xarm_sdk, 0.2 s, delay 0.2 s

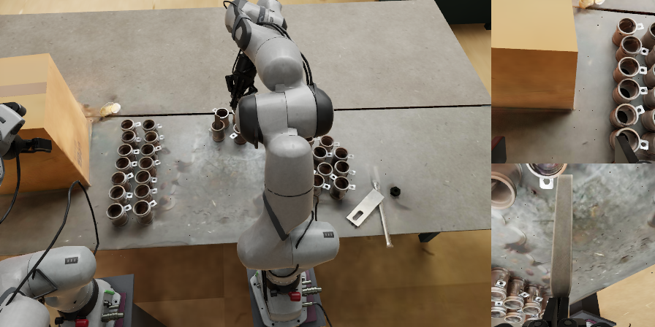R 553 -223 275, -46 40 -79, -71 -70 6, 6. L 346 370 383, 46 1 -89, 3 -100 1, 88. Camera -279 -165 1193, 53 -6 -84, -12 -99 0
right.set_servo_cartesian([553.1, -222.7, 275.1, 175.4, 37.3, -48.3])
right.set_gripper_position(56)
left.set_servo_cartesian([346.3, 369.9, 382.9, 179.6, -27.6, 1.8])
left.set_gripper_position(849)

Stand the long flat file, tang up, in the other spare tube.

right.set_servo_cartesian([577.1, -233.1, 273.8, 180.3, 46.9, -39.8])
right.set_gripper_position(0)
left.set_gripper_position(850)
